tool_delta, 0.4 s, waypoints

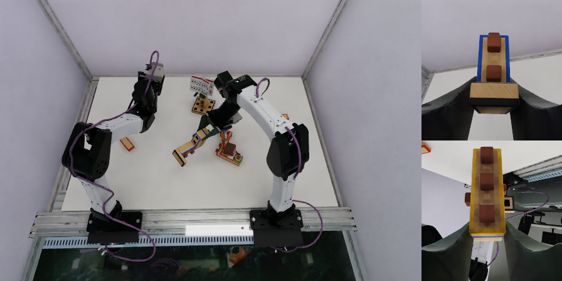R -15 720 423, -51 84 -20, 60 18 -78, 31. L -234 707 687, -9 0 100, 94 34 8, 31. Camera 928, 2 88 48, 100 -2 0

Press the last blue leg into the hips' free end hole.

R500500500500500500469 L533493429505514526469
